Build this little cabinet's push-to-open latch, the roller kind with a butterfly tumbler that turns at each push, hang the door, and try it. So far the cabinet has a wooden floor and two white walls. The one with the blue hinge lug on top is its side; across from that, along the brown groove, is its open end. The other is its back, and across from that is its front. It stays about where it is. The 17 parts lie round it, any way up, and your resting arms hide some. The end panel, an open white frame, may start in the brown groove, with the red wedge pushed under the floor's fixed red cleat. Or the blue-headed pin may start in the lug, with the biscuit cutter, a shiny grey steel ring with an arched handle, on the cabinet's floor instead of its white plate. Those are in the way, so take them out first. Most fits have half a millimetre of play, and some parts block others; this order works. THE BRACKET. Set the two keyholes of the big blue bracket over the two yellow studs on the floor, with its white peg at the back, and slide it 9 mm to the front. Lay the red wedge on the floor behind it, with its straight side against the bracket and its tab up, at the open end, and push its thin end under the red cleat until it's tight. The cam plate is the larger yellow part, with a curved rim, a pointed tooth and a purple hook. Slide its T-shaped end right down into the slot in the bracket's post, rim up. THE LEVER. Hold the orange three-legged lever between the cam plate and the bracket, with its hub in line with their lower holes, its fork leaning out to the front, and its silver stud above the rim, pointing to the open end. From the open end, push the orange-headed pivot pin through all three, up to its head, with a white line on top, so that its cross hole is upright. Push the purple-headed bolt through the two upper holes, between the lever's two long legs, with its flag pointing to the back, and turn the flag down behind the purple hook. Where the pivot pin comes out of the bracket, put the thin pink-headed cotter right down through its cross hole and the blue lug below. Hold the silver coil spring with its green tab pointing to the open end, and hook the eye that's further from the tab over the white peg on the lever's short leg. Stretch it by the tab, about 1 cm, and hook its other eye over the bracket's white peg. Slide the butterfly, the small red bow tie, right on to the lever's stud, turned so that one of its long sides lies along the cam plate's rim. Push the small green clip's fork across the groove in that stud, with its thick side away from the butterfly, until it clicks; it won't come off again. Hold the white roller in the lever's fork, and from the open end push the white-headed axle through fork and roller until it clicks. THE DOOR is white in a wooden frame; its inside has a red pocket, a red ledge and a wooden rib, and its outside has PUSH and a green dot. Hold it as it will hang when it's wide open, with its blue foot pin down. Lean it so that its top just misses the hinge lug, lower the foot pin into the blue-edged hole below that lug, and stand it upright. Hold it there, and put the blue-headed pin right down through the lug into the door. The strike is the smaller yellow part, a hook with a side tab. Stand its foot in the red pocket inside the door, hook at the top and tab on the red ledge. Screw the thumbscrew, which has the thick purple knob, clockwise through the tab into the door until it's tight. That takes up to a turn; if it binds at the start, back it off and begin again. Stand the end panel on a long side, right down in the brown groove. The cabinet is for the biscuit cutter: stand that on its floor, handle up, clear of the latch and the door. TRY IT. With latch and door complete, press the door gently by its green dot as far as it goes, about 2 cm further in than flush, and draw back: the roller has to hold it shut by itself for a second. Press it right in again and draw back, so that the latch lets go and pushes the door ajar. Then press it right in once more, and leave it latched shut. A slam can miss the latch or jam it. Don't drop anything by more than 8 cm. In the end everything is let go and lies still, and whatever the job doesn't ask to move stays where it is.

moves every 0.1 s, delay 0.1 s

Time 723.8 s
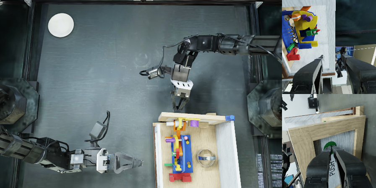C578 R530685274481549415510587548000 L504672239600496503496400501032

R502500507499504500500
R502500507499504500500
R503500507499503499500
R503499507500503500500
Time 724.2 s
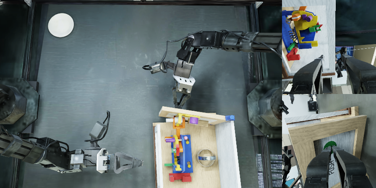C578 R531685277477549416513587547000 L504672239600496503496400501032

R504500509500504500500
R505500510500505499500
R505500511500505500500
R505500513500506500500
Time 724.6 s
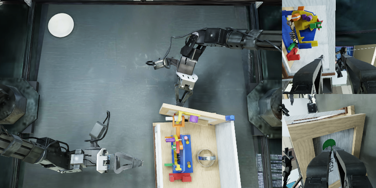C578 R532685280473549417515587546000 L504672239600496503496400501032

R505501512500506500500
R505501511500505500500
R504501507500503500500
R504500506499503499500
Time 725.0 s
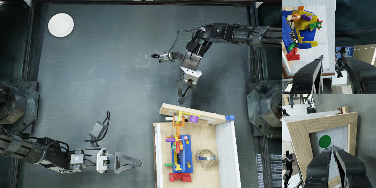C578 R534685284468549419517587546000 L504672239600496503496400501032

R504501505500503499500
R503500506500503500500
R504501506500503500500
R505501507499503500500
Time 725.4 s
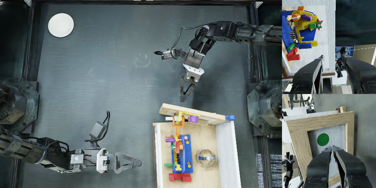C578 R535685285466549420519587545000 L504672239600496503496400501032

R504501506500503499500
R502501504
hold
hold
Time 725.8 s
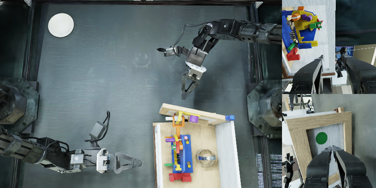C578 R536685287464549421520587545000 L504672239600496503496400501032

hold
hold
hold
R500501497499499500500
R498501494499498500500
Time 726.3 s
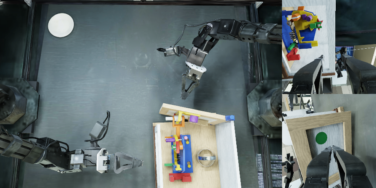C578 R536685287464549421520587545000 L504672239600496503496400501032

R498501493499497500500
R496501491499496500500
R495501490499495500500
R494501491500496500500
R494500492500496500500
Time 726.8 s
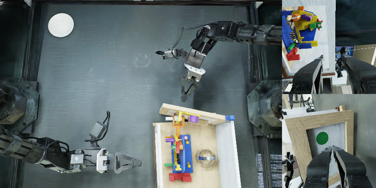C578 R536685285466549419519587545000 L504672239600496503496400501032

R494500492500496500500
R493500492500496500500
R493500492500495500500
R493500492500495500500
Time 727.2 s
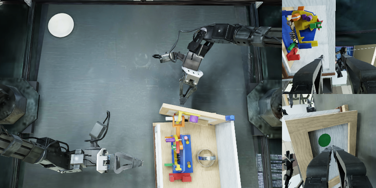C578 R534685283469549418518587545000 L504672239600496503496400501032

R494500493500496500500
R494500492500496500500
R494501491500495500500
R494500492500495501500
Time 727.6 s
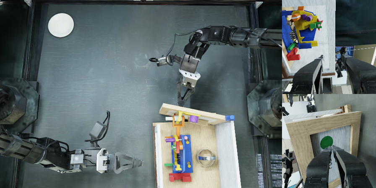C578 R533685281472549417517587546000 L504672239600496503496400501032

R494500492500495501500
R494500491500495501500
R494500492500496500500
R495500492500496500500
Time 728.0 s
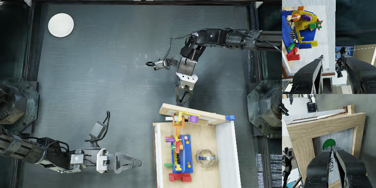C578 R532685278476549416515587547000 L504672239600496503496400501032

R495500491499496500500
R495500491499496501500
R495499488500495501500
R494500486500495501500
